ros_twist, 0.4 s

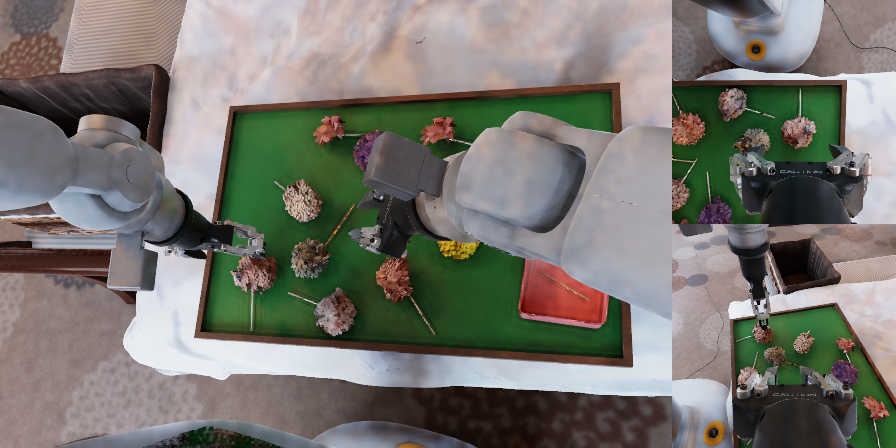R 350 26 266, 5 64 -76, 100 -8 0, 33. L 297 223 169, 0 0 -100, -18 98 0, 94. Camera 177 -186 914, 23 34 -91, 23 -93 -28

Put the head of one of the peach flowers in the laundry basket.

right_twist: {linear: {x: 0.000, y: 0.000, z: 0.000}, angular: {x: 0.00, y: 0.00, z: 0.00}}
right_gripper: {position: 0.033}
left_twist: {linear: {x: -0.002, y: 0.001, z: -0.057}, angular: {x: -0.01, y: -0.02, z: -0.09}}
left_gripper: {position: 0.084}
